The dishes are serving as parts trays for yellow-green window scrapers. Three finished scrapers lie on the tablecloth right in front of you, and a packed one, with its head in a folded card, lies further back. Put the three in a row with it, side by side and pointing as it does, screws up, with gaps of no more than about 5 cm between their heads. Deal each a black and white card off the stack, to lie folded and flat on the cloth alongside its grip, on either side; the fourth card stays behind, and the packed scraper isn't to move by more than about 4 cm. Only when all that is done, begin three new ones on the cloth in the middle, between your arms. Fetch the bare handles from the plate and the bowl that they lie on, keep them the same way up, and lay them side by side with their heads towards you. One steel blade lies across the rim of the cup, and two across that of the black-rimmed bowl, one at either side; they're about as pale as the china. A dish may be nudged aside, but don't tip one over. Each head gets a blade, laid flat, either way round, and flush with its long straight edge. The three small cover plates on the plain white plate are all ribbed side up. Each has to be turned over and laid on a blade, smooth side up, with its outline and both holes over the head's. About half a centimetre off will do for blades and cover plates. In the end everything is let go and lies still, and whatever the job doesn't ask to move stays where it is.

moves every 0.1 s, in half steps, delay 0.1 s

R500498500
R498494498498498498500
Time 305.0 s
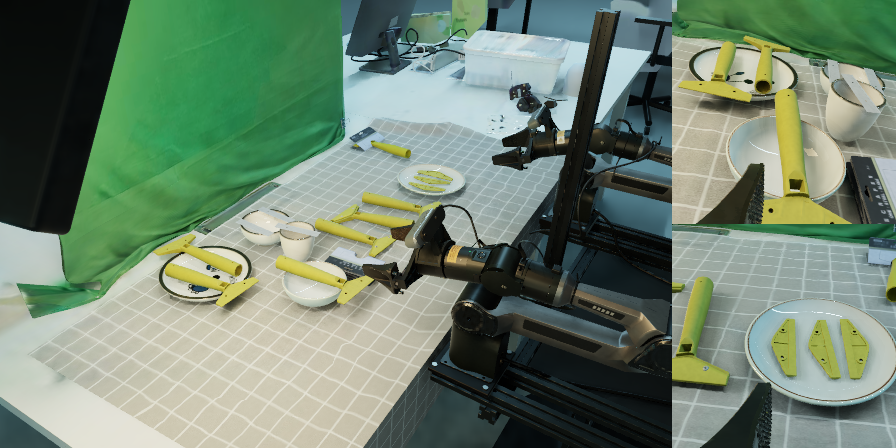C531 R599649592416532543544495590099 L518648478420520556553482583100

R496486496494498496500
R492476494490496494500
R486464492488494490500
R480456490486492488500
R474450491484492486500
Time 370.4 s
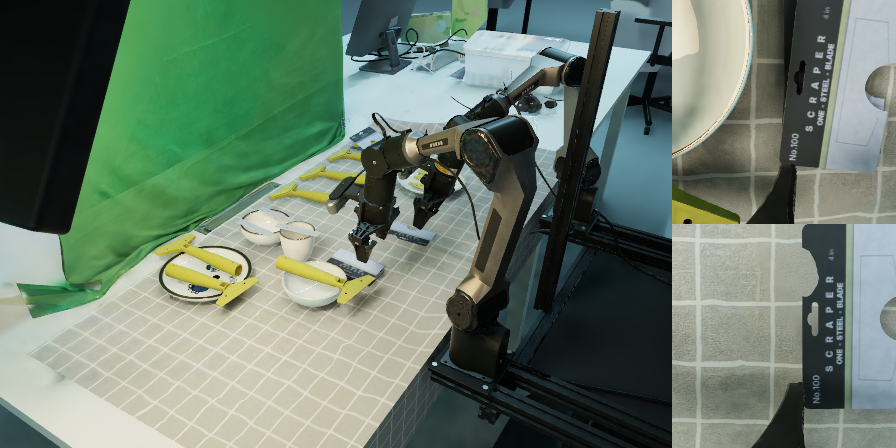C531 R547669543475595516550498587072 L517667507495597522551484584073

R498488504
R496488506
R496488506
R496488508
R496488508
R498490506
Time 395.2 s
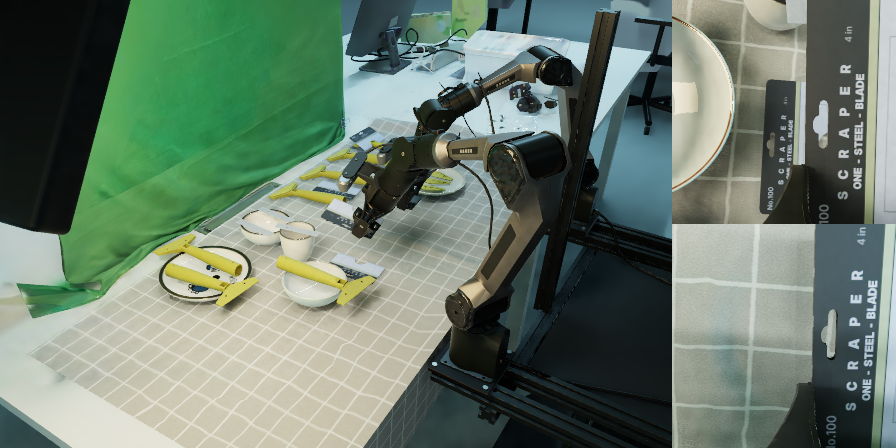C531 R538670570481597513547498588064 L512651514464583543549477584064

R481484550 L489434526510500506500
R477486559498502500500 L485432538508500506500
R474486571498504500500 L479424550510500506500
R481486550 L485448534506500504500
R481486550 L483462540
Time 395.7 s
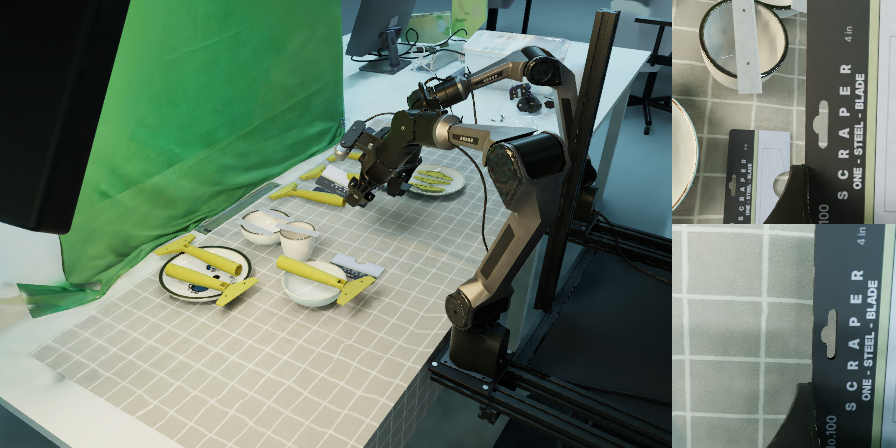C531 R534670584483598513550497587064 L509639522461578549550473582064

R477486557 L477466555
R472486569500500502500 L472462569
R479486550 L479470548
R479486550 L479480550
R475484557500500504500 L475484559
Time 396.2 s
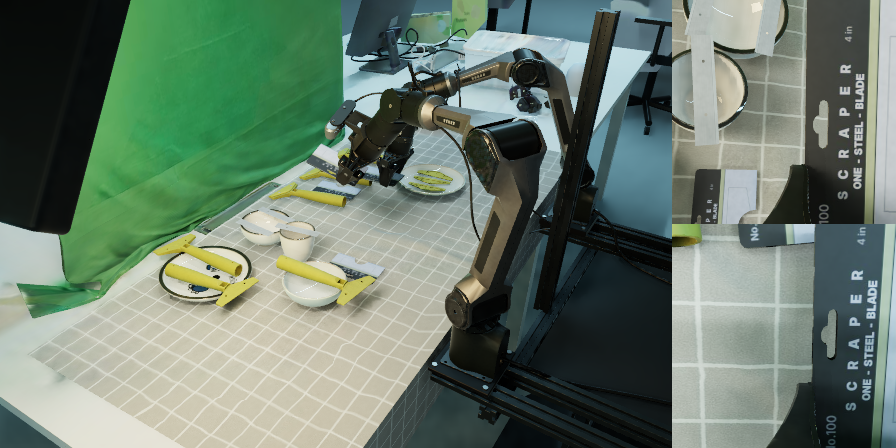C531 R530670597483598514550496586064 L504634534461578549550473582064

R472484571 L470484573498500498500
R479484552 L479486552
R479486552 L479490552
R477488557500496504500 L477494561
R472490571500496506500 L472496575
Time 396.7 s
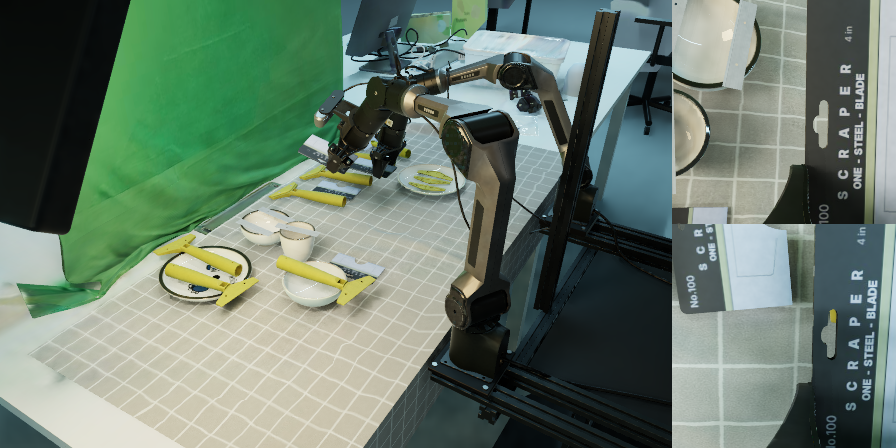C531 R526670611483598514550496587064 L498634548462579548550474582064

R479488550500498506500 L481496552
R479494548500494504500 L481506548496500498500
R475498555500492504500 L477514555494498498500
R472504567502490504500 L472522567494498498500
R481500546500494504500 L481514544
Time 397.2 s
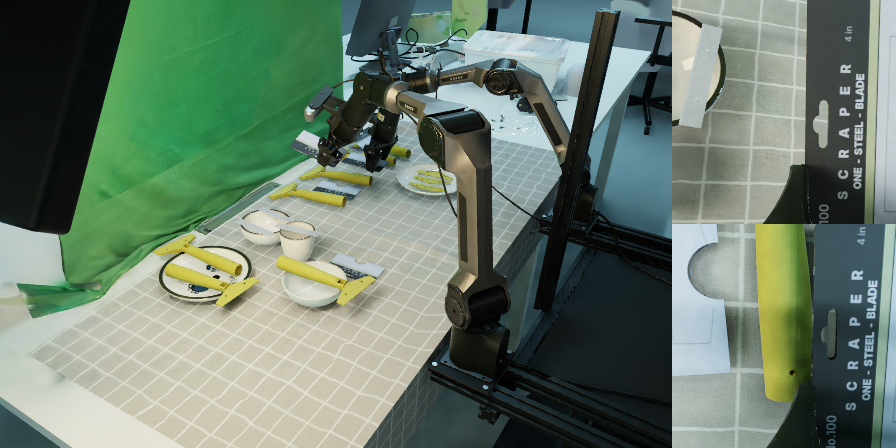C531 R523673623481597514547497588064 L494638560463581546550475583064

R487506528500492500500 L485526536494498496500
R486512516498490500500 L485538534490496496500
R484520514498488498500 L483552542488496494500
R488510510498492500500 L489538526490496496500
R490504504 L492544516490496494500
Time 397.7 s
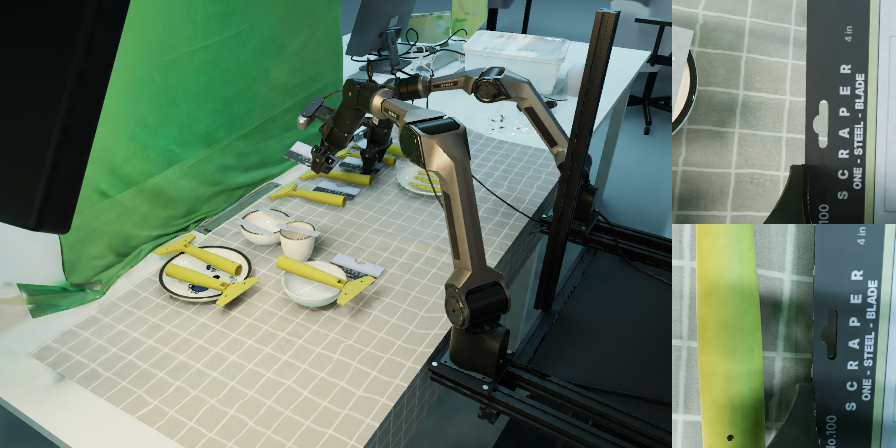C531 R522680628484598512542496591064 L491650568465585539547480586064

R490500498 L494552510488496494500
R490502496 L492564512484496492500
R488498496 L496544508488498494500
R488498496 L500546502486498494500
R490500496 L500552498486496494500
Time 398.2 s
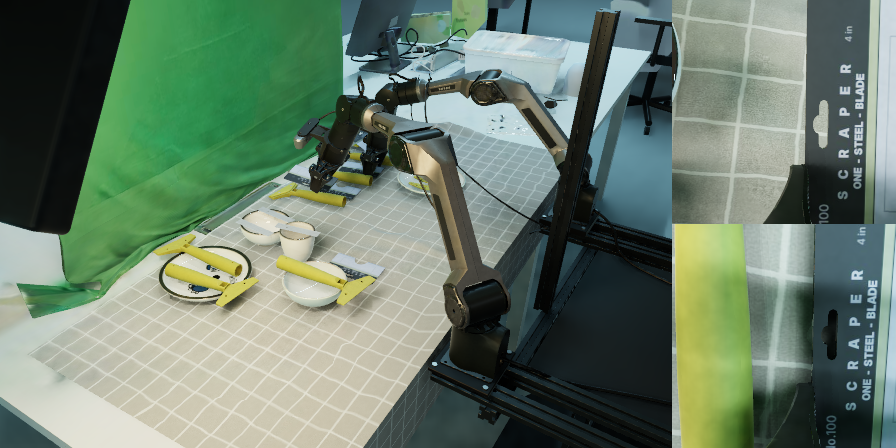C531 R522682629484598512541496591064 L490663570469590530545486588064

R490500496 L500560498484496494500
R492500496 L500546496488498494500
R494498494 L500538496490498496500
R494498494 L498528498492498496500
R496498494 L498526500492498498500
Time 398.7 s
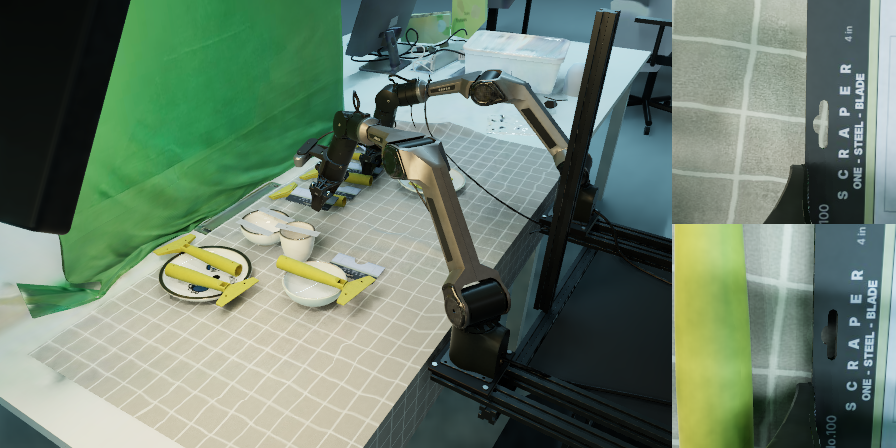C531 R521683629483598512541496591064 L490675570472594521543493590064

R496498494 L500522498492498498500
R496498494 L500516498494498498500
R496498494 L500510498
R496498494 L498504500
R496498494 L498504500498498500500
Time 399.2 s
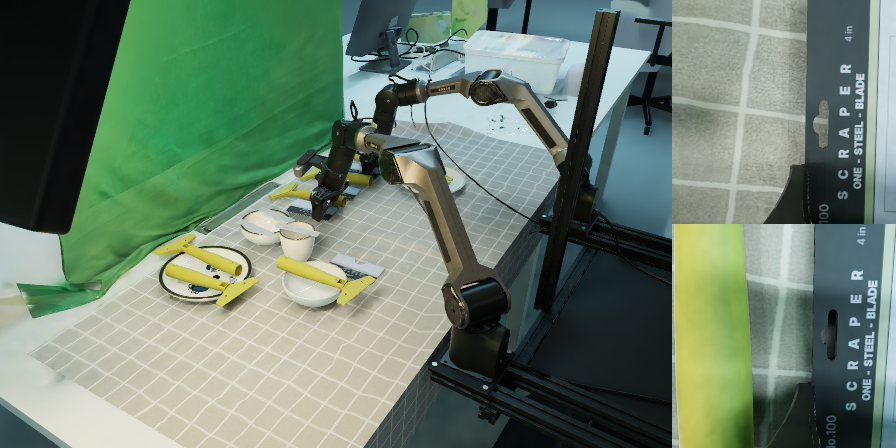C531 R521683629482598512541496591064 L491682569473595517543496590064

R496498494
R496498496 L498502502
R498498496 L498500502
R498498496 L498496502
R498498496 L498496502
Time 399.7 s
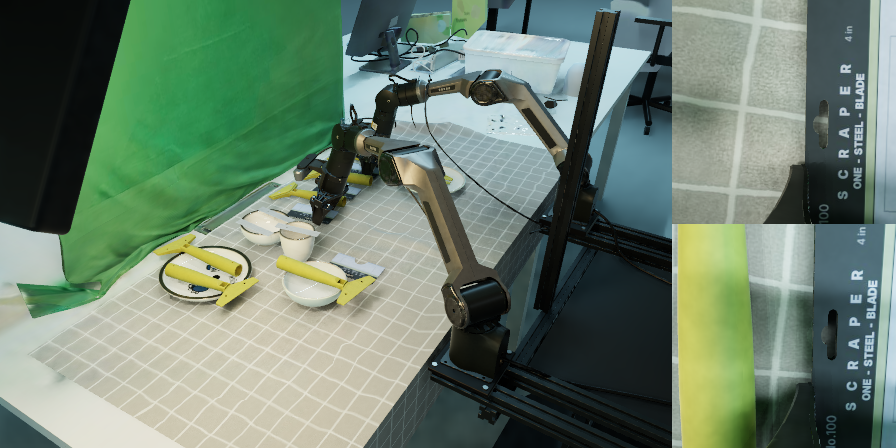C531 R521683629482598512542497591064 L491684569473595516542497591064

R498498496 L498496502
R498498496 L498494502
R498498496 L498494500
L498494500
L498494500
L498494500
L498494502
L498494500
L498494500
L498494500
L498494500
L498494500
L498494500
L498494500
L498496500
L498496500
R500498500500500500514 L498496502502500500514
R500498500500500500509 L498496500502500500509
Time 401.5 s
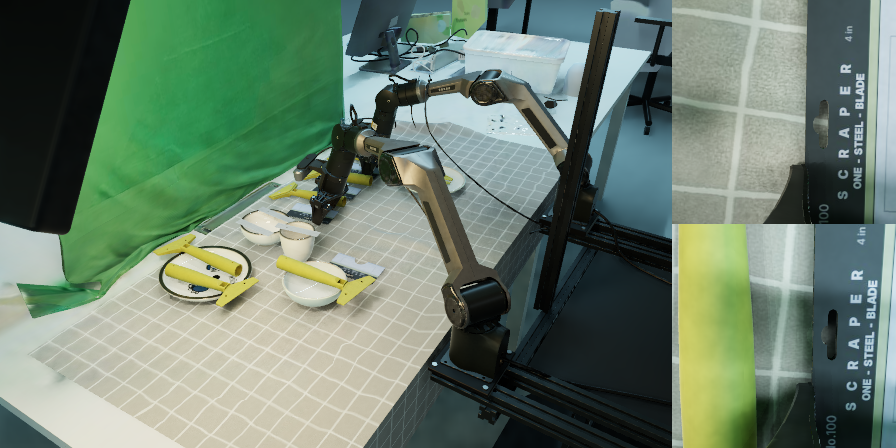C531 R521683629482598512542497591069 L490684569473595516542497591068

L498496500
L500496500
L500494500
L498494500
L498494500
L498492500
L498494500
R500480500 L500474500
R500458500 L500456500
R514430496500494502500 L496428496502502502500
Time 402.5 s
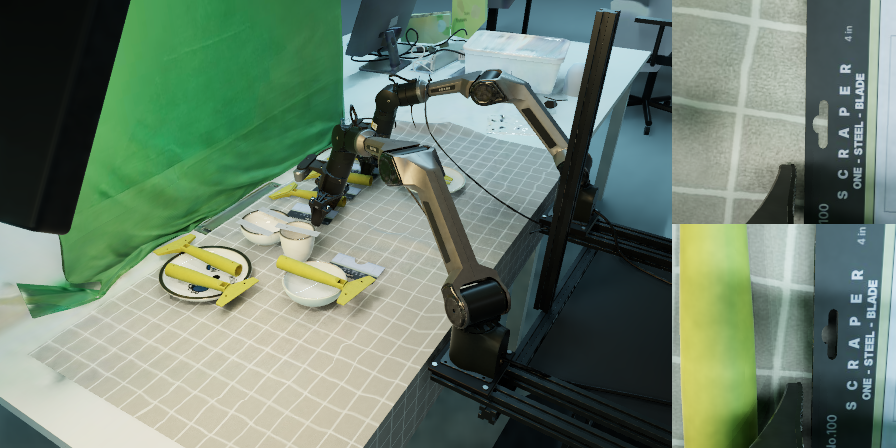C531 R521681628483598511541497591073 L490682570473595516542496591073

R526408491502486506500 L494404494506506502500
R548416483500480506500 L480406480506510502500
R566442479498480502500 L465420467506512502500
R578462478496482498500 L453434455504510500500
R552478487498488498500 L465456465502508500500
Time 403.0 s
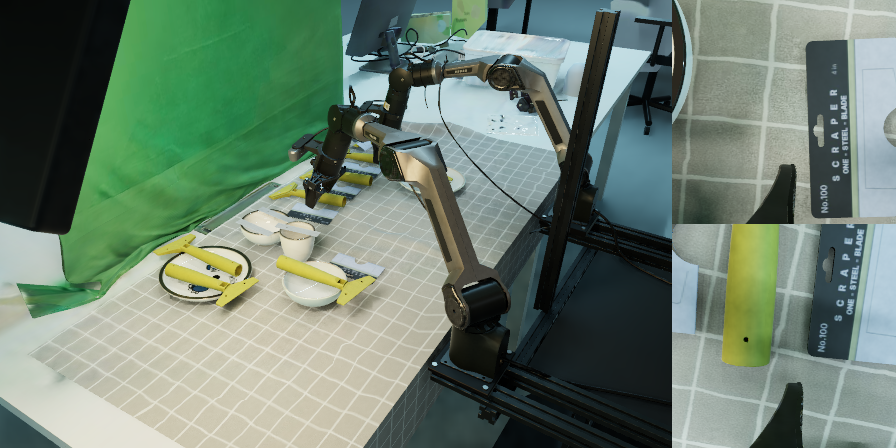C531 R531668623481598507530499595073 L485668566472594520547495588073

R552482487500490500500 L465470461
R560482483500490502500 L459478451
R574482478498488500500 L453478447500506498500
R550484489498490502500 L459480461
R550486489498492502500 L457480461
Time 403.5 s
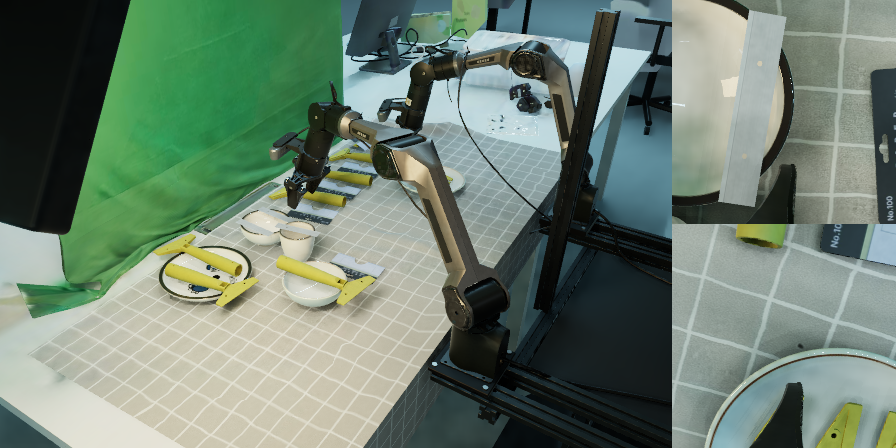C531 R544664619483598504522500598073 L476665556473594519549496587073

R560488485500492504500 L455484457
R574488478498490502500 L451484451502504500500
R552490487500492504500 L459484463
R552490487500494504500 L457484461
R560490483500494506500 L453486457
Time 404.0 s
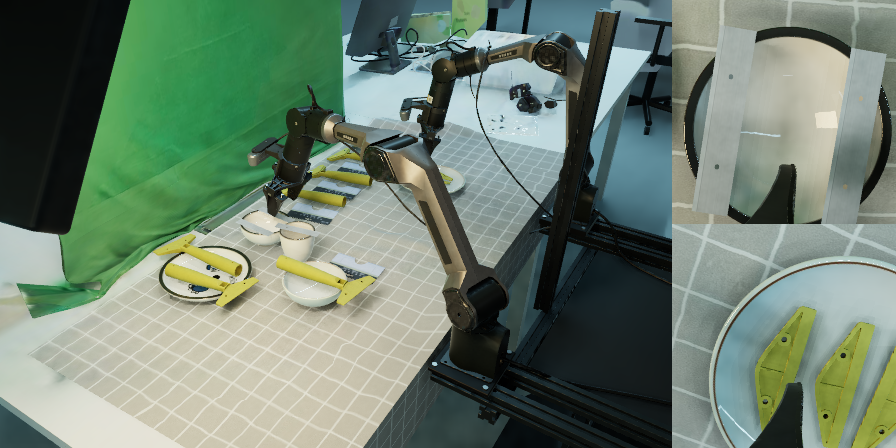C531 R557662614483599501516502599073 L467665547473594519550497587073

R574488478500492506500 L449486451
R552490487502494506500 L459486463
R550490487504496508500 L457486461504500502500
R558492485504496508500 L453486457
R572490480504496510500 L445486451504502504500
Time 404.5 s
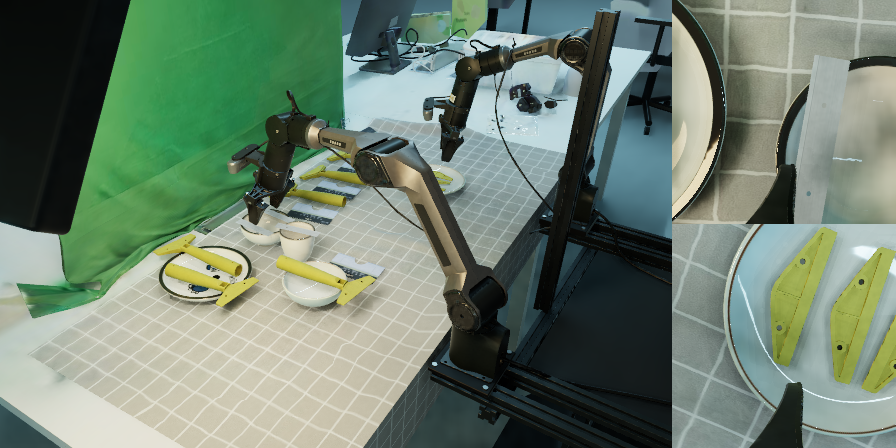C531 R571660609480598500511502599073 L457665538473594519550497587073

R564490483504496510500 L437486443504502506500
R552492485504498510500 L433486442504502506500
R542494489506500508500 L437488445504502506500
R524496495504500506500 L439488449506502506500
R510496502 L445490457506502506500
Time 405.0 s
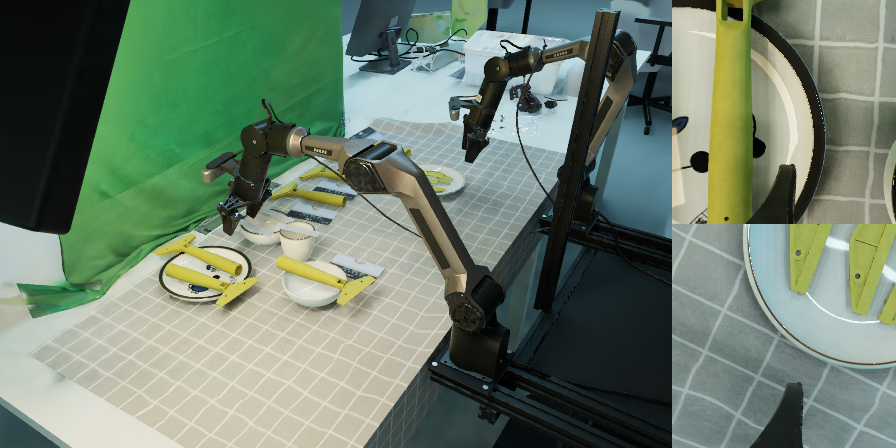C531 R582659605476597502508500600073 L444664524470593519550498587073

R500498504 L451492465506502506500
R498498504 L459492473504502506500
R498498504 L470490481504502506500
R498498504 L476490487504502506500
R498498504 L478490491506502504500
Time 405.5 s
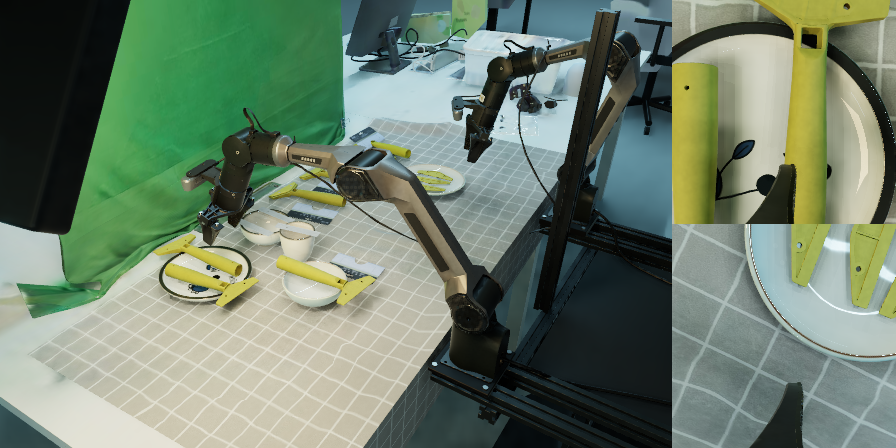C531 R583658605475597502508500600073 L437664518468593520550499586073

R498498504 L480490490506502504500
R498500504 L480490490
R498500504 L480490492
R498498504 L482490492
R498498504 L484492492
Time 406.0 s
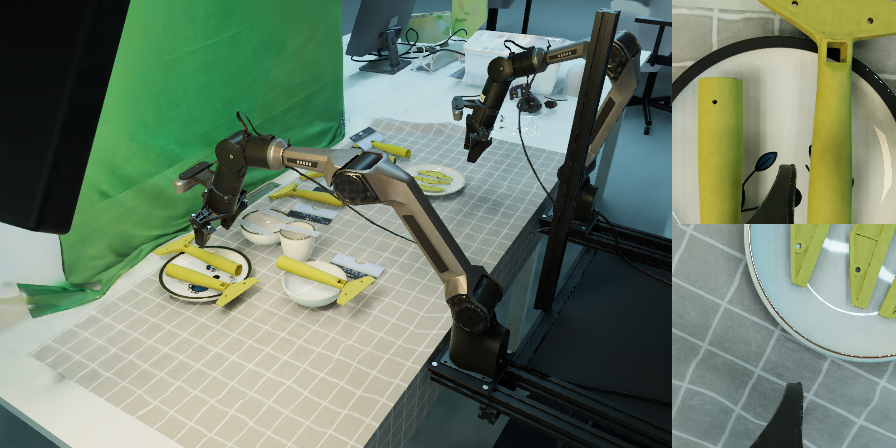C531 R582659605475597502508500600073 L434664516466592521551499586073

R498498504 L490492494
R498498504 L496492498
R498498504 L498492500
R498498504 L500492502
R498498504 L500492502
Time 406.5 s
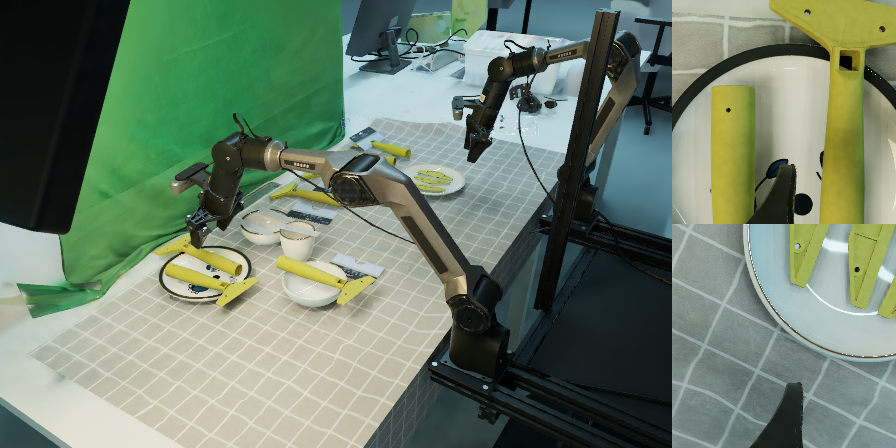C531 R582658605475597502509500600073 L433664515466592521551499586073

L500492502
L500492502
L500492502
L500494502
L500494502
L500494500
